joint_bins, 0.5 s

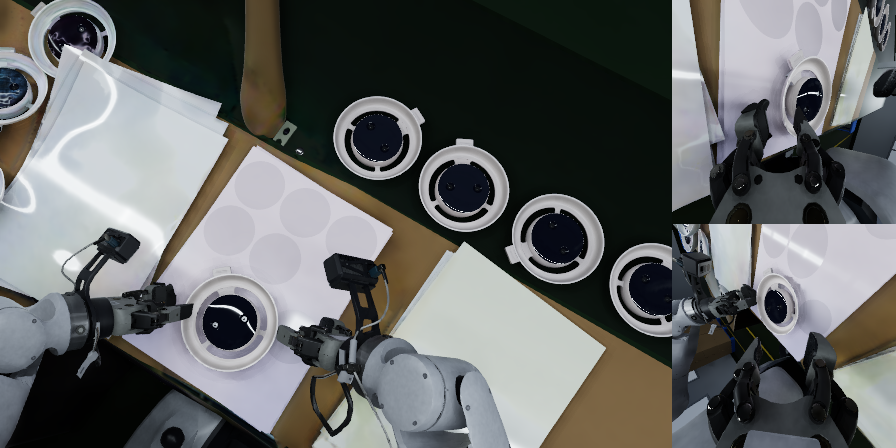R joints -74 -69 44 -108 -30 23 68, 237 73 127, -7 68 -73, 35 -66 -66, 60. L joints 127 -90 -114 -108 35 -29 -56, 179 260 45, 51 -51 -69, 12 -75 65, 31. Camera 233 14 954, 19 11 -98, 50 -86 0

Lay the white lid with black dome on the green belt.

128 128 128 128 128 128 128 127 123 127 131 134 132 128 130 0
